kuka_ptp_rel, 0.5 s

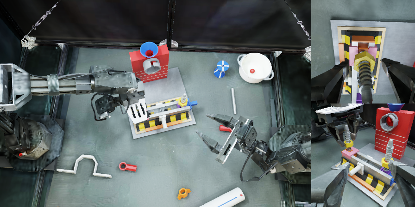R joints 20 -7 66 58 -68 -26, 49 -114 179, 52 85 -8, 86 -52 1, 55. L joints 16 8 13 1 68 173, 108 97 109, 0 1 -100, 93 38 0, 47. Camera -180 24 943, 36 2 -93, 5 -100 0

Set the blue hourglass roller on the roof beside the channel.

R: PTP_REL {A1 -6.62, A2 4.60, A3 -0.63, A4 4.14, A5 -0.60, A6 3.52}
R: GRIP(56.8)
L: PTP_REL {A1 -0.85, A2 -3.01, A3 -8.91, A4 -0.46, A5 10.55, A6 -1.02}
L: GRIP(48.1)
